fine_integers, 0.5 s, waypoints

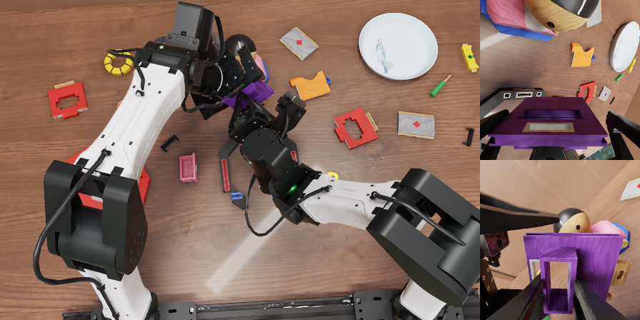R 396 32 147, 96 20 -22, -5 -62 -78, 27. L 416 38 155, 23 -55 -80, 27 -75 60, 92. Camera 30 52 850, 33 0 -94, -6 -100 -2
39555,3179,14664,-18996,7255,-13729,2665,41583,3824,15542,24684,4461,1773,9202

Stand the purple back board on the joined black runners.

39504,3328,14652,-19015,7178,-13644,0,41416,3247,14033,24808,4640,1351,9315
